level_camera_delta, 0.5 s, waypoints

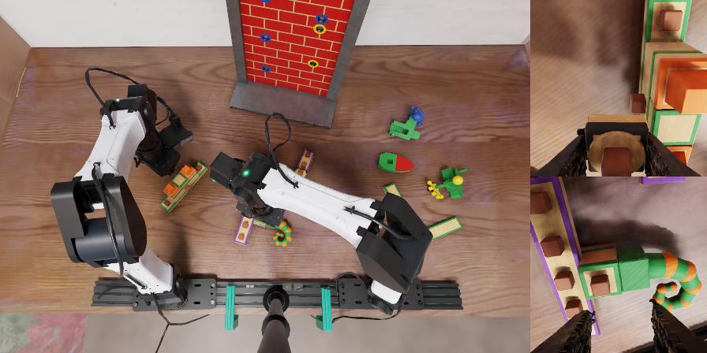R -7 775 182, 6 100 -4, 92 -7 -39, 35. L -264 786 308, 0 100 -6, 79 -3 -62, 30. Camera 873, -1 94 34, 100 1 0

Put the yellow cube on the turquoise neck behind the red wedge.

R543462527504534505501 L557462494508536499489
